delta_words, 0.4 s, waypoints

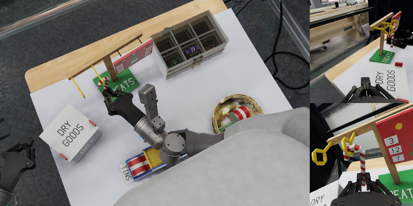R -141 859 273, -73 9 68, 65 39 65, 8. L -339 826 124, 32 20 92, 94 1 -33, 0. Camera 1012, 0 96 27, 100 0 0

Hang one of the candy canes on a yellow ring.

R down 1 near 1 tipaway 0 open 16 L right 0 tipaway 0
